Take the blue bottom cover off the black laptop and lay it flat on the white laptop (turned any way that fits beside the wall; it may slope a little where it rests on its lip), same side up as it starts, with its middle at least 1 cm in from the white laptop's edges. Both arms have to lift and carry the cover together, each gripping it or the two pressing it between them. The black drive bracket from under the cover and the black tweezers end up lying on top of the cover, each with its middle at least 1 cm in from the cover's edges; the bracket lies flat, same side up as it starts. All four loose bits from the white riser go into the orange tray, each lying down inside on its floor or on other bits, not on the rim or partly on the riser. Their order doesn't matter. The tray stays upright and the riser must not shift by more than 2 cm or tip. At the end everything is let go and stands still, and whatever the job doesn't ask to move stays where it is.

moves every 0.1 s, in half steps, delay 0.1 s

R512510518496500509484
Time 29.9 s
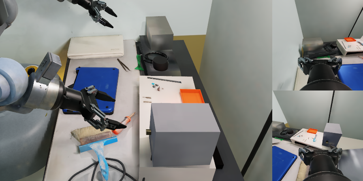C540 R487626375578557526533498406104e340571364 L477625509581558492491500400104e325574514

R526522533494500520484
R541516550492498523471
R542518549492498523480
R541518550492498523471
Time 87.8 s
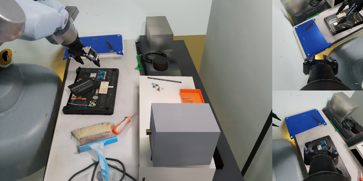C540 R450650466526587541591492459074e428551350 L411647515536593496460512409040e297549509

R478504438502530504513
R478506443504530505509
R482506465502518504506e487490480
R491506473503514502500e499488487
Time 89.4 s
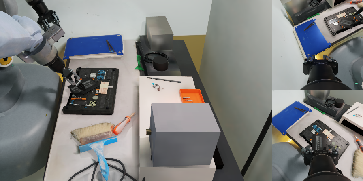C540 R441656443534588533569500428089e417547338 L411647515536593496460512409040e297549509

R504500498
R504500498
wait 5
R506506509500502500500
R512512518
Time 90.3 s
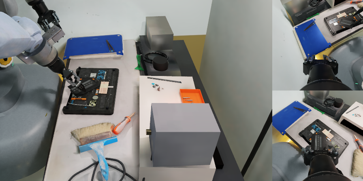C540 R442657443534588532569499427089e417548338 L411647515536593496460512409040e297549509

R514514526
R515514524
R509516515
R502516508
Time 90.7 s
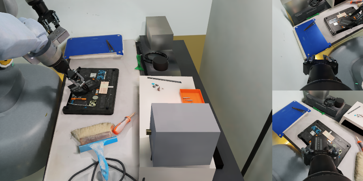C540 R445659446535588532568499427089e419550341 L411647515536593496460512409040e297549509

R499514502
R497510505
R494510501
R494510498
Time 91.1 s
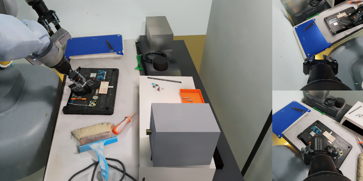C540 R446661447535588532568500427090e419551342 L411647515536593496460512409040e297549509

R493508496499500502490
R493508496499500502490
R493506496499500502485
R496504495499500502490
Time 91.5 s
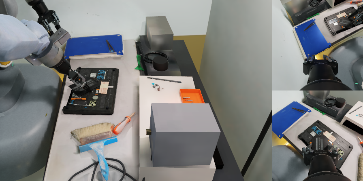C540 R445661448535588533568500427082e419551342 L411647515536593496460512409040e297549509

R497504493499500502482
R497502493499500502483
R497496493497500501483
R496488495
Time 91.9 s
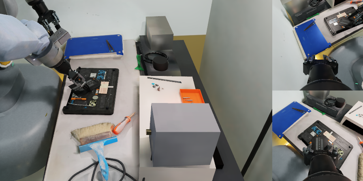C540 R445661447535588533568500427080e419551342 L411647515536593496460512409040e297549509

R497468501
R499452502
R501464506
R498484506
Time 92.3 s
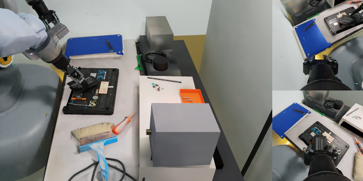C540 R445655446535588531568499426080e419549340 L411647515536593496460512409040e297549509

R498498503
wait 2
R498488525
R499478549
R500472574
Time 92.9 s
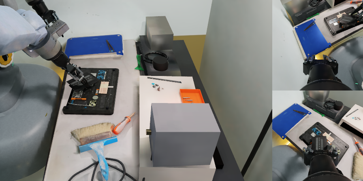C540 R445653449535589531568499426080e420550342 L411647515536593496460512409040e297549509

R500478574503496499490
R500488574503494499490
R501496572504494498490
R501498572504492498490
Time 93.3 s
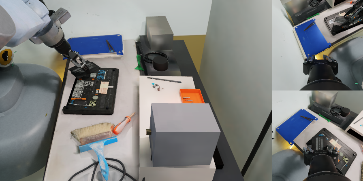C540 R444650463534588533570500428080e424556351 L411647515536593496460512409040e297549509

R500500569502492497490
R502500570502492497490
R501500572504492498490e529512559
R504500572504492498490e530508560
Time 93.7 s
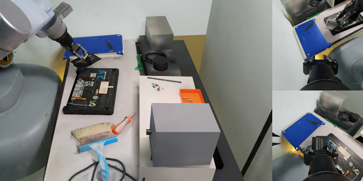C540 R444650477534586537574501432080e427560362 L411647515536593496460512409040e297549509

R501500572502492497490
R498502573502492497490
R498502570501492498490
R500502569502492497490
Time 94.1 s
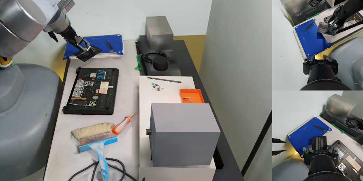C540 R444649492533585541577500436080e431563373 L411647515536593496460512409040e297549509

R499500571504492498490
R499502571504492498490e520498561
R500504569502492497490e519496562
R502520559501494498490
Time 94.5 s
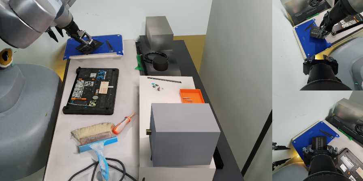C540 R443649506532584545581501441080e434564385 L411647515536593496460512409040e297549509

R501540546
R503536521
R498520506
R500506500501500498515
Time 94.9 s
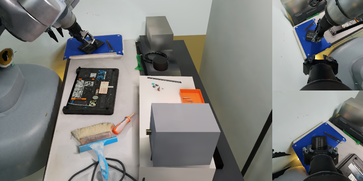C540 R444655513532583545582501442080e434565393 L411647515536593496460512409040e297549509

R496500502501498498515
R494500501500498500513
R496500502
hold
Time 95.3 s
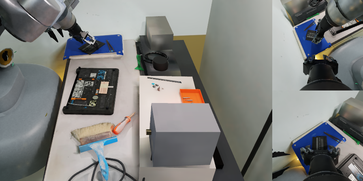C540 R444655513532583546582500442093e434565393 L411647515536593496460512409040e297549509

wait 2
R498476499
R497452498
R498424496
R496412495
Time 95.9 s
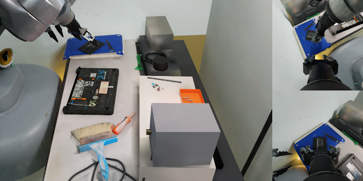C540 R443649513532583545582500443093e435564392 L411647515536593496460512409040e297549509

R497440498
R498476503
hold
R502502497
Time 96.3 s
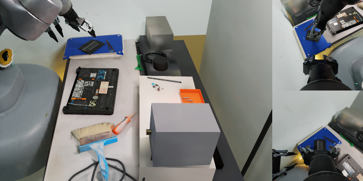C540 R442640513532583546582500443093e436562390 L411647515536593496460512409040e297549509

R502502497
R502502497
R502502497
hold
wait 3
